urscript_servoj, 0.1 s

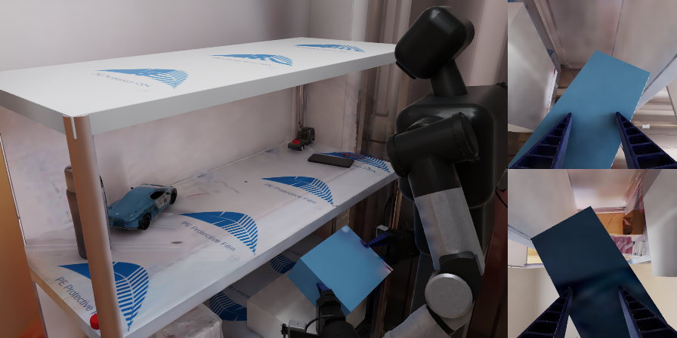R joints 8 -37 56 -80 -7 -51 0, 180 -22 291, 63 77 0, -1 0 -100, 55. L joints 20 20 13 -64 131 83 133, 205 232 291, 73 -68 -4, 5 0 100, 54. Camera -204 1081 1027, 55 -75 -38, -81 -59 0
servoj([0.1357, -0.6381, 0.9766, -1.3890, -0.1226, -0.8881, 0.0050]) # right
rq_move(119) # right
servoj([0.3517, 0.3433, 0.2226, -1.1150, 2.2913, 1.4469, 2.3295]) # left
rq_move(121) # left

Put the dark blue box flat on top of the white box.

servoj([0.0574, -0.5856, 0.9871, -1.2943, -0.1801, -0.8423, 0.1303]) # right
rq_move(121) # right
servoj([0.2677, 0.3620, 0.1428, -1.1118, 2.2052, 1.3158, 2.1820]) # left
rq_move(120) # left
